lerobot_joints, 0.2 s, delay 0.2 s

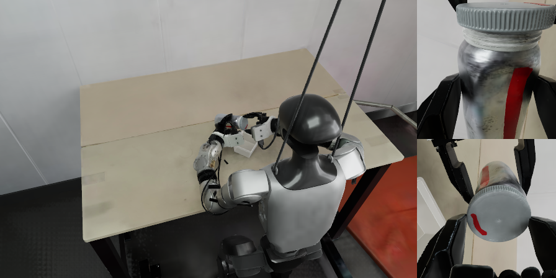R joints -50 -43 49 -23 -19 27 26, 342 21 139, 64 66 -39, 47 7 88, 49. L joints -27 21 2 17 41 -39 -23, 380 61 119, 72 -69 -2, -27 -26 -93, 54. Camera -409 336 944, 65 -15 -74, -22 -97 0
{"right_j1.pos": -50.0, "right_j2.pos": -42.7, "right_j3.pos": 49.3, "right_j4.pos": -22.7, "right_j5.pos": -18.8, "right_j6.pos": 27.1, "right_j7.pos": 26.5, "right_grip.pos": 58, "left_j1.pos": -27.4, "left_j2.pos": 21.4, "left_j3.pos": 1.8, "left_j4.pos": 17.4, "left_j5.pos": 41.4, "left_j6.pos": -39.3, "left_j7.pos": -22.5, "left_grip.pos": 63}

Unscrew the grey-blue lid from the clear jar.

{"right_j1.pos": -48.9, "right_j2.pos": -44.2, "right_j3.pos": 48.3, "right_j4.pos": -25.1, "right_j5.pos": -18.8, "right_j6.pos": 28.3, "right_j7.pos": 27.0, "right_grip.pos": 8, "left_j1.pos": -27.4, "left_j2.pos": 21.4, "left_j3.pos": 1.8, "left_j4.pos": 17.4, "left_j5.pos": 41.3, "left_j6.pos": -39.1, "left_j7.pos": -22.6, "left_grip.pos": 15}
